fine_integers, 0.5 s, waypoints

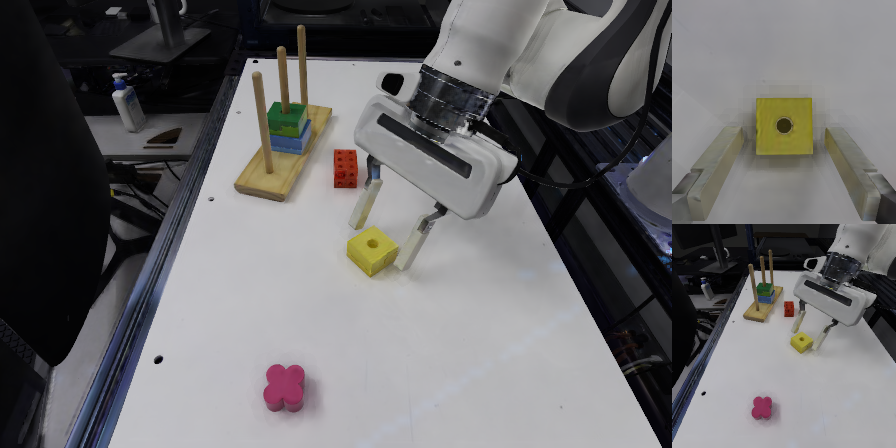R 490 109 30, 33 26 -91, 62 -78 0, 76. Camera 563 449 416, -2 -69 -72, -100 1 3
48951,10867,3020,-27766,-9711,-6064,7630

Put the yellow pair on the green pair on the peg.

49526,11344,1821,-27586,-9863,-6092,7726
